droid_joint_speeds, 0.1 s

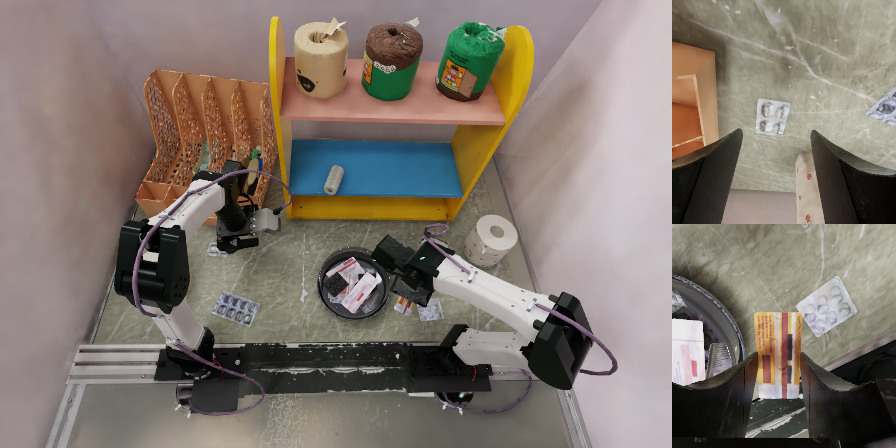R joints 47 69 47 -67 25 76, 147 -206 88, 34 -27 -90, -50 -86 7, 39. L joints -13 99 71 -59 7 74, 305 254 74, 3 -12 -99, -100 -7 -2, 64. Camera -175 24 944, 52 -5 -85, -2 -100 4

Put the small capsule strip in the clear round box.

[0.21, 0.31, 0.21, -0.09, 0.03, 0.36, 0.69, 0.29, 0.17, -0.05, 0.15, 0.01, 0.44, 0.28]
